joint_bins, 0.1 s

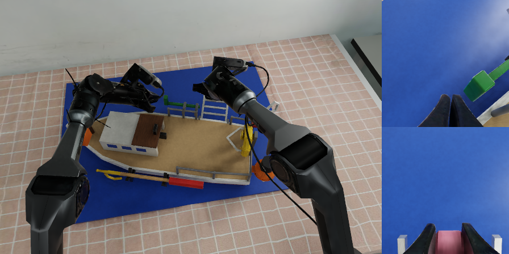R joints 23 131 -115 -25 54 52, 549 -164 93, 50 -17 -85, -33 -94 -1, 18. L joints -12 143 -134 -44 59 60, 558 32 104, 30 -65 -70, -86 -50 9, 0. Camera 14 24 779, 53 -10 -84, -19 -98 0

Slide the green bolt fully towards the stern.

131 122 136 124 126 134 0 128 128 128 128 128 128 1
